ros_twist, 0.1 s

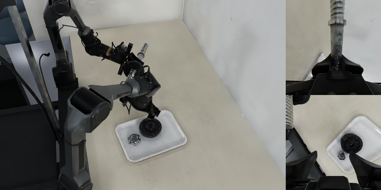R 258 -32 133, -12 33 -94, 73 -61 -30, 99. L 329 201 155, 84 -45 -31, 35 2 94, 22. Camera 98 -745 994, 17 66 -73, 97 -25 0

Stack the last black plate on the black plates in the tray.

right_twist: {linear: {x: 0.035, y: 0.055, z: 0.070}, angular: {x: 0.34, y: 0.08, z: -0.13}}
right_gripper: {position: 0.099}
left_twist: {linear: {x: 0.000, y: 0.000, z: 0.006}, angular: {x: 0.00, y: 0.00, z: 0.00}}
left_gripper: {position: 0.000}
